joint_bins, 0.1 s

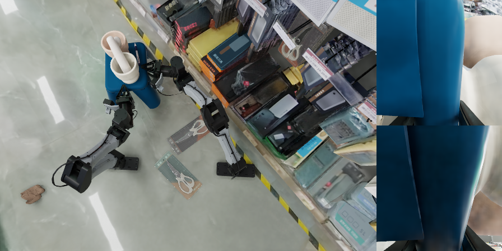R joints 36 140 113 25 -50 -89, 448 178 234, 7 100 -1, 4 1 100, 35. L joints -26 59 21 35 -37 -92, 334 262 238, 98 19 -4, 4 1 100, 35. Camera -107 -101 1271, 26 4 -97, 6 -100 -3

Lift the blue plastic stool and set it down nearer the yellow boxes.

127 129 129 129 125 129 0 122 131 129 130 121 128 0
